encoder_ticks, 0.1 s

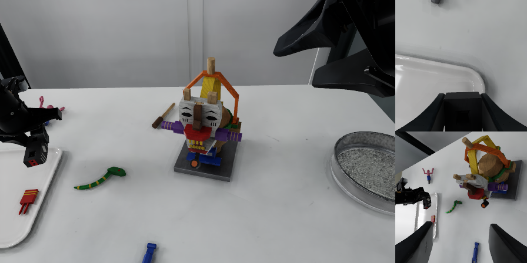R joints 25 58 -67 16 51 34, 250 -131 350, 63 49 -60, 0 -78 -63, 50. L joints 8 115 -80 -6 41 -4, 453 346 69, 33 0 -95, 27 -96 9, 32. Camera -2 -21 470, 76 1 -65, 0 -100 -1
2327,2706,1291,2231,2633,2432,50,2144,3352,1137,1974,2509,2005,32

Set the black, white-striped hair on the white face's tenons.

2276,2731,1295,2357,2670,2364,50,2130,3277,1185,1905,2514,1965,0
